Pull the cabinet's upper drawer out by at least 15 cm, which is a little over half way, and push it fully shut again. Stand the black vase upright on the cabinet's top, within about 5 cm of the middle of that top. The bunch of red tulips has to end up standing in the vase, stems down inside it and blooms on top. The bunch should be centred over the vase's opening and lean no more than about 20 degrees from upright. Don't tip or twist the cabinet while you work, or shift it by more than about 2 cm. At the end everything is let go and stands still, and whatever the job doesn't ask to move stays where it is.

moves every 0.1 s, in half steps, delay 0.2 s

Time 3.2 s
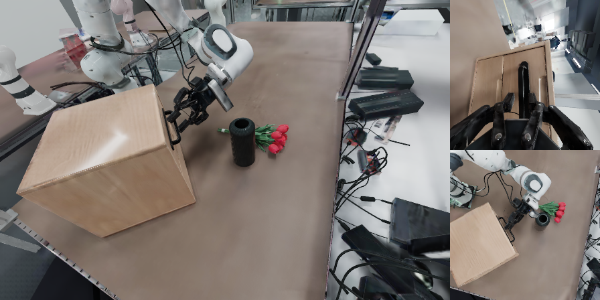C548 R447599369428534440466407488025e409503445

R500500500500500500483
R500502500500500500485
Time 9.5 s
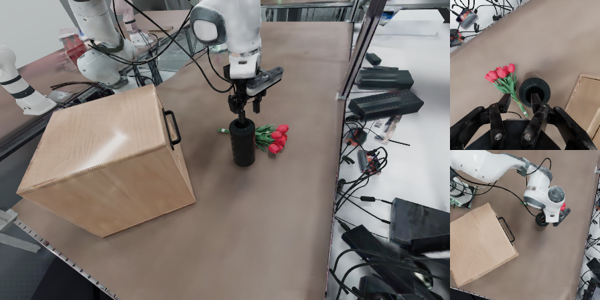C548 R511608382503600503420504440046e406505434

hold
hold
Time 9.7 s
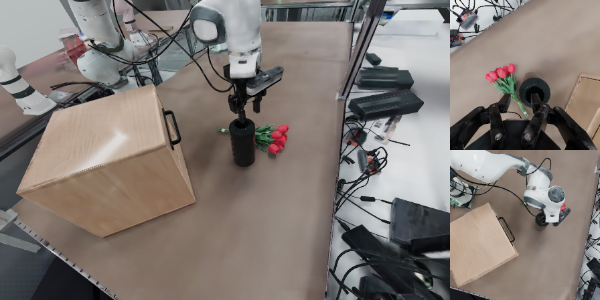C548 R511609382503600503420504440046e406505434

R498504500
R498508500
R498514502
R500516500
R500512500498500500500
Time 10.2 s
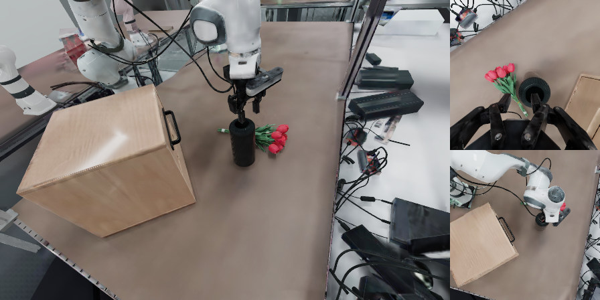C548 R511610383503600503420504440046e407505434

R500512500
R502512502
